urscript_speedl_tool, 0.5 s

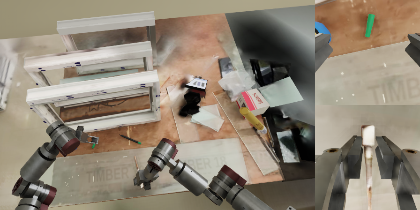R -108 1196 242, -23 97 1, -95 -22 -23, 16. L -374 1109 424, 1 97 23, 99 1 -11, 81. Camera 1226, -2 87 49, 100 2 0

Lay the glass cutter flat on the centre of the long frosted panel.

speedl(in_tool([0.000, -0.002, 0.009, 0.00, 0.00, 0.00]), a=5) # right
rq_move(255) # right
speedl(in_tool([0.000, 0.000, 0.000, 0.00, 0.00, 0.00]), a=5) # left
rq_move(1) # left
